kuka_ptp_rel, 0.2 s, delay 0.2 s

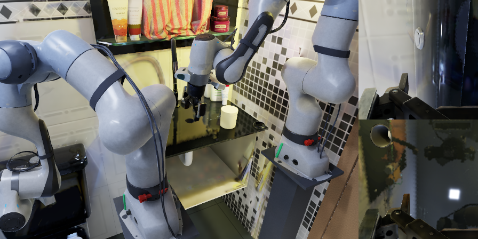R joints 89 -9 -46 -156 -29 156 -22, 304 2 297, 17 4 -98, -98 -2 -17, 88. L joints 41 57 19 -121 -127 98 78, 426 689 92, 95 0 -32, -32 0 -95, 88. Camera -545 455 836, 78 -37 -51, -42 -91 0

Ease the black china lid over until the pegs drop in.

END
